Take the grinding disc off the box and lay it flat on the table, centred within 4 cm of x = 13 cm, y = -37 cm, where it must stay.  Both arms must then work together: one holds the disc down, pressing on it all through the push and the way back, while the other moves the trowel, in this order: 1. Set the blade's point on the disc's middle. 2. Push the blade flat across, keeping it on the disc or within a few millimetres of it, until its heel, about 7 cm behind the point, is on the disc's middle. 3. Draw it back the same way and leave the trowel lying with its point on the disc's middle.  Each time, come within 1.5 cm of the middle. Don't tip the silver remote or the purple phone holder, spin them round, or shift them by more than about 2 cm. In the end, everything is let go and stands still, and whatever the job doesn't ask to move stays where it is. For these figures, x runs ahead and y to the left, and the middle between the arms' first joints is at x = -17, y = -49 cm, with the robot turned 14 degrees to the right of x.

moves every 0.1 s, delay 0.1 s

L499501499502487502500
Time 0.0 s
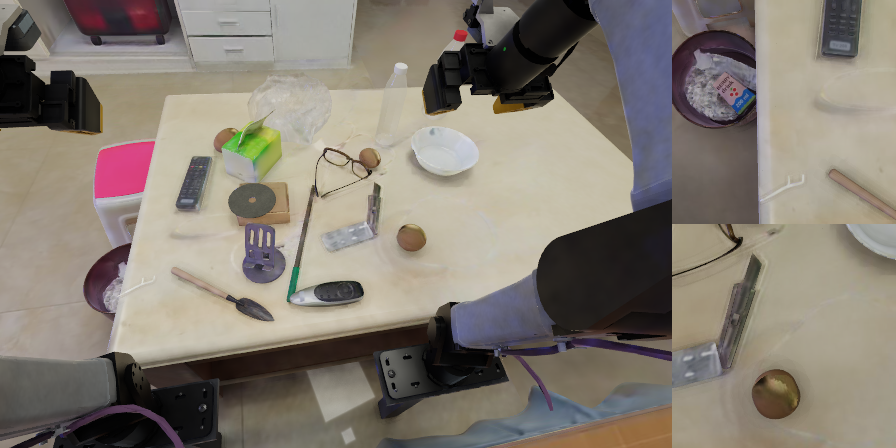C552 R555560359490588547598501518093 L421560333493588547599499517093

L498501497504475503500
L507513493503467504488
L513520488503462505488
L526540485499456499480
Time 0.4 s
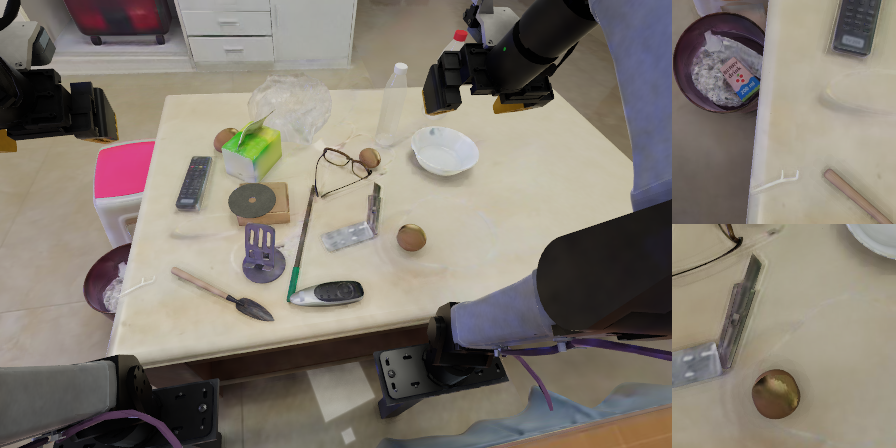C552 R555560359490588547598501518093 L425565332485589543595501532085

L535554485497451493486
L541562486496445486479
L545563487497441482486
L537555488498444484484
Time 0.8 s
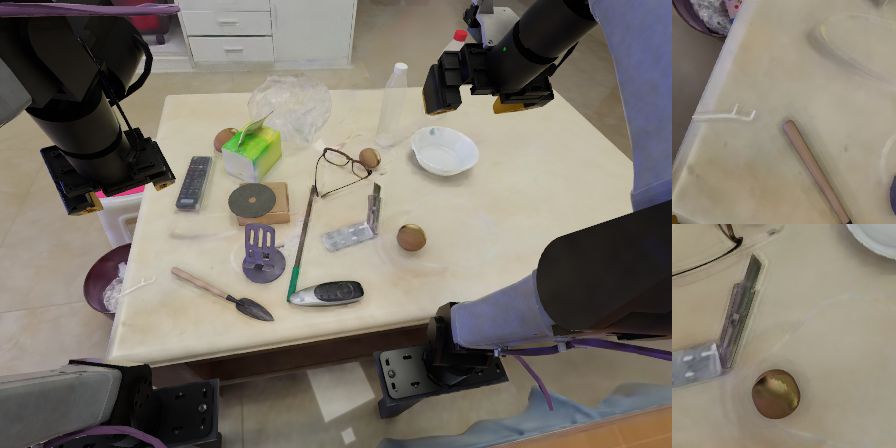C552 R555560359490588547598501518093 L440584327478594526578500563059

L530547488498449486491
L515530489498467493492
L506519489496484498500
L501509492496493500500
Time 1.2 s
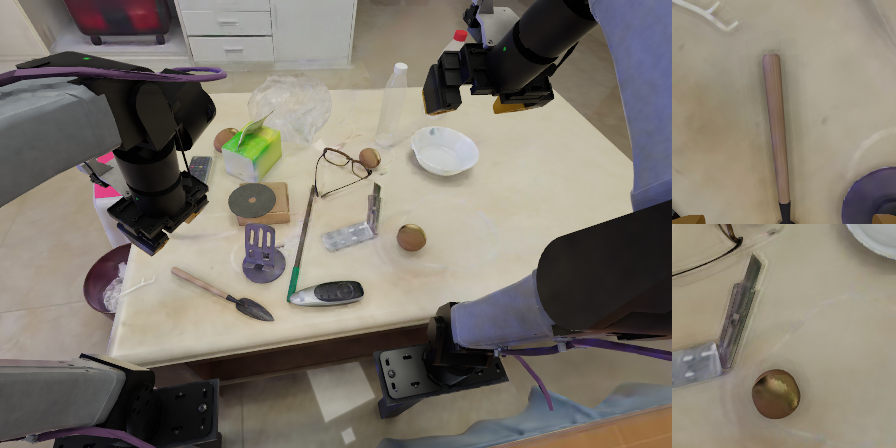C552 R555560359490588547598501518093 L448598325479597514546497589045

L500505493497497500500
L500503494497498500500
L500502493497498500500
L500502493497498500500
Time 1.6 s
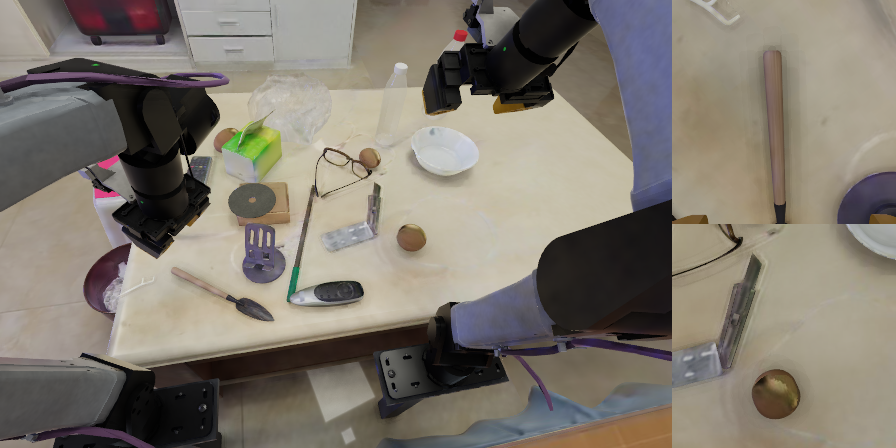C552 R555560359490588547598501518093 L449599325479597514544497590044

L500502493497498500500
L500502493497499500500
L500502493497500500500
L499502494497500500500
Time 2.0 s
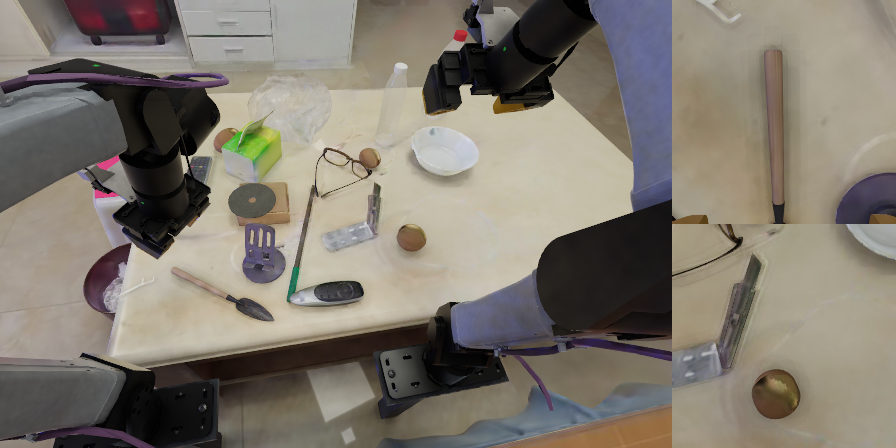C552 R555560359490588547598501518093 L449600324479597513543497590044

L499501495
L499500495
L499500496
L499500498
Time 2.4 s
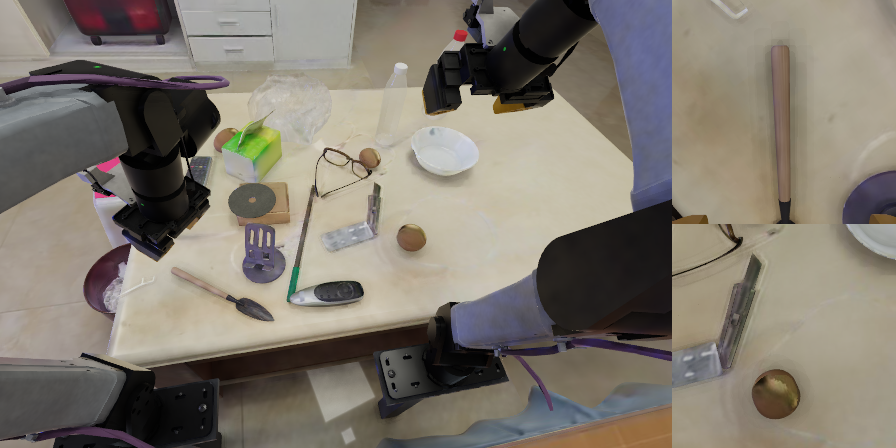C552 R555560359490588547598501518093 L449600323479597512543498590044

hold
hold
hold
L502506508501503496500
L504512515502505491500
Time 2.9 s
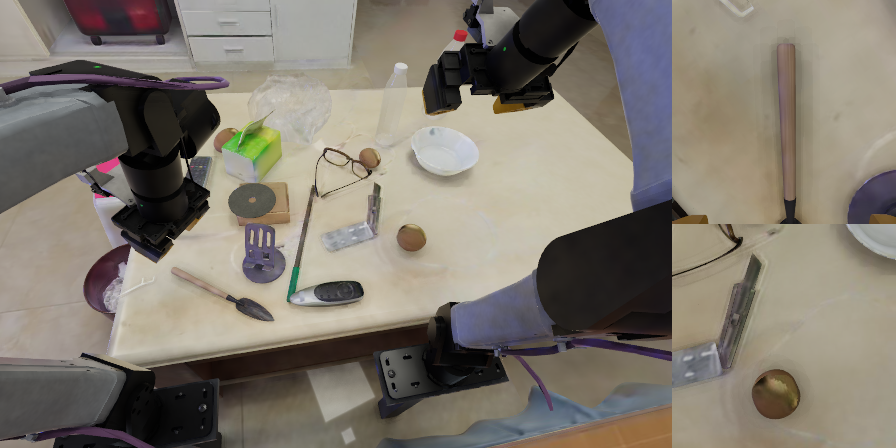C552 R555560359490588547598501518093 L449600323480597511543499590044

L501525522503508487500
L497533530505509484500
L491543532505508484500
L488549533506506484500
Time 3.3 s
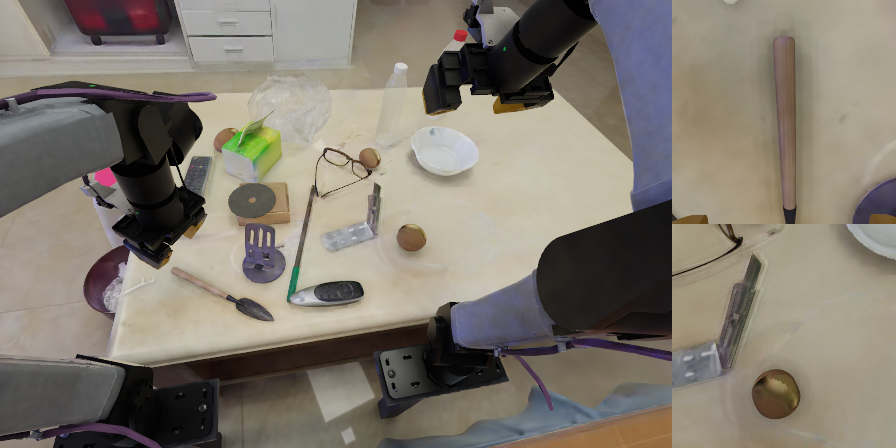C552 R555560359490588547598501518093 L446609324490599507543498590044

L488550528505504488500
L489548524505503492500
L493540521506502496500
L495534517505501500500
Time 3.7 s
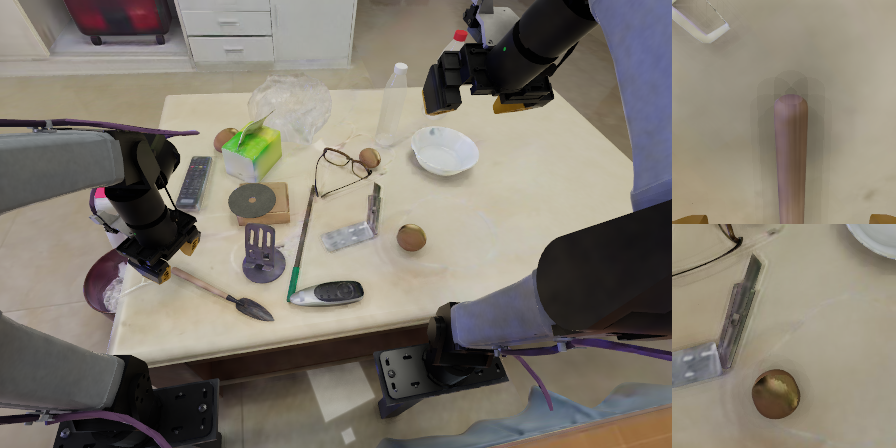C552 R555560359490588547598501518093 L441626326500600501541499591044

L497525514505501501500
L497521512505501501500
L498516510505501501500
L498513508504501500500
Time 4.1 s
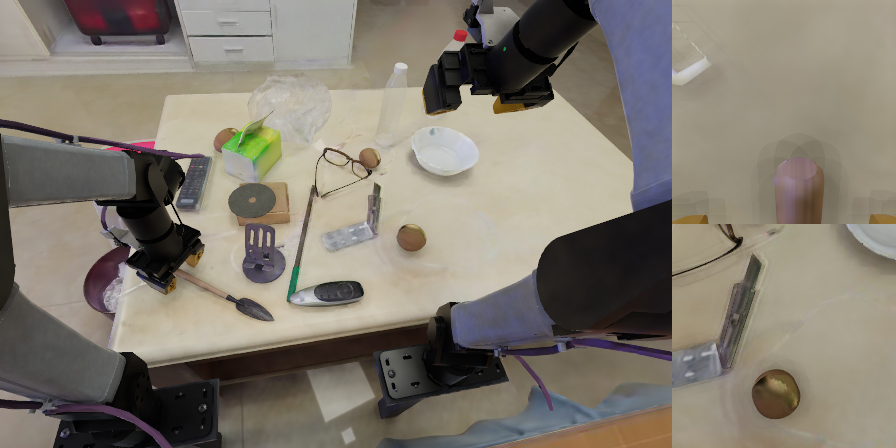C552 R555560359490588547598501518093 L441635325501600499541501591044

L498508507503501500500
L498506506
L498506505
L498506506
L498506506
L498506506
L498506506
L498506506
L498506506
L498506506
L498506506
L498506506
L498506506
L498506506
L498506506
L500504505
L502502504
L502502504502501501492
L501502504502500501492
